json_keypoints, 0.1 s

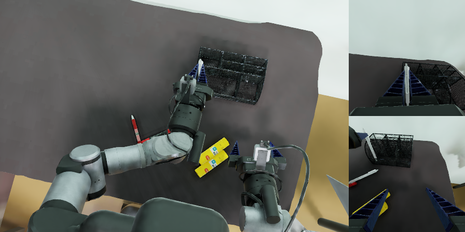R 335 -216 90, 79 14 -60, 18 -98 1, 103. L 534 1 123, 98 -4 -19, -1 -99 16, 13. Camera 191 5 1278, 15 3 -99, 22 -98 0
{"right": {"points": [241.0, -231.8, 162.1, 324.4, -154.8, 89.2, 346.0, -276.2, 90.0]}, "left": {"points": [416.6, 6.0, 146.1, 534.1, -15.3, 125.5, 534.4, 17.3, 120.1]}}

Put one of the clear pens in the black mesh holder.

{"left": {"points": [414.9, 5.1, 140.5, 532.7, -9.0, 119.6, 532.8, 10.7, 116.4]}}
